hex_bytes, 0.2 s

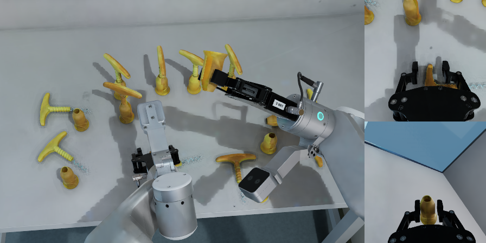R 50 514 382, -84 -55 3, 42 -67 -61, 28. L -52 837 441, -20 67 71, 97 1 26, 38. Camera 870, 1 85 52, 100 -1 0

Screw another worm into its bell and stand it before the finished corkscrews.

800800800800800800FFF88F80C71F7278308A7994
